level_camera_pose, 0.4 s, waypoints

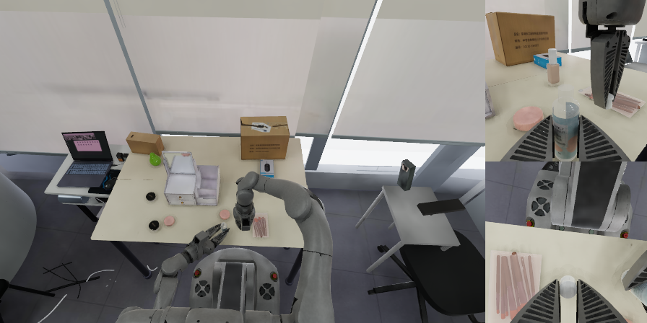R 5 1208 576, -1 100 -1, -100 -1 -8, 22. L -93 1212 570, 63 32 71, 74 0 -67, 32. Camera 1264, 0 77 64, 100 0 0
R501802394499600499400499492022 L477803393563532571574500433032

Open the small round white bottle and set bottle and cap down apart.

R502808394499600500400499492015 L477804393564530571574500433025
